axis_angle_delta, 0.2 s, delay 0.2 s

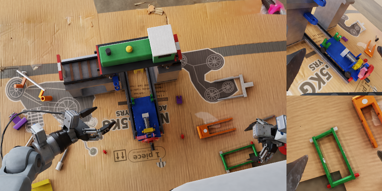R 172 -304 81, 0 49 -87, 95 -27 -15, 100. L 365 132 146, 38 -86 -35, -71 -51 49, 101. Camera 110 65 1206, 26 -6 -96, -22 -98 0

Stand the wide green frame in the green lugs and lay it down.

right position: -1.6 -5.0 -0.7; rotation: 0.00 -0.43 0.90 10.2; gripper: 10.1
left position: 0.0 0.0 0.0; rotation: 0.51 0.68 -0.54 0.1
